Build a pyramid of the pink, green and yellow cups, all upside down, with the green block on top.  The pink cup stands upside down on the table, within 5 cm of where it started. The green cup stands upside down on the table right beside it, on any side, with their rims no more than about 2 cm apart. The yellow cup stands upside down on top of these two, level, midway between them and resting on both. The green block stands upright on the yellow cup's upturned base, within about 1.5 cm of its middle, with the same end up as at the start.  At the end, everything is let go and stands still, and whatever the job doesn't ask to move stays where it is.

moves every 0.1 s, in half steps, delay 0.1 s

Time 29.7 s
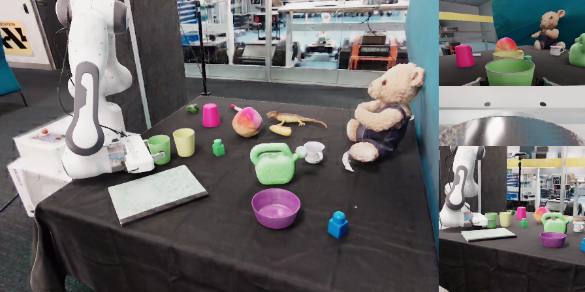C528 R440620483591504541459498591079e396517523

R504506504
R504506504496500500495
R504506504496500498495
R502504504496500498495
R500504502498502498495
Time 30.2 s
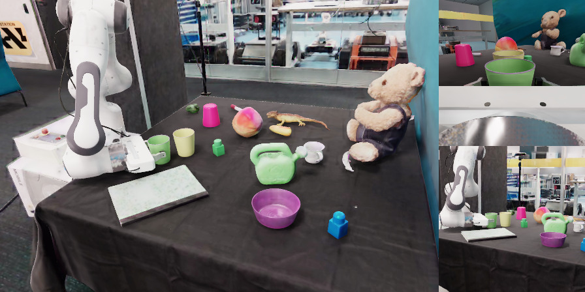C528 R441621484591504541459500591073e396517523

R498502500500502500495
R496502500500502500495
R496500502500502500495
R498500502500502500495
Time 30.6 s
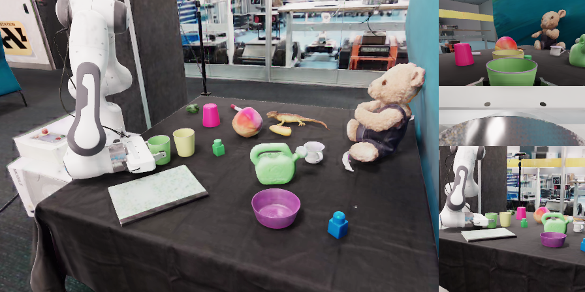C528 R441621483591504541459500591069e396517523

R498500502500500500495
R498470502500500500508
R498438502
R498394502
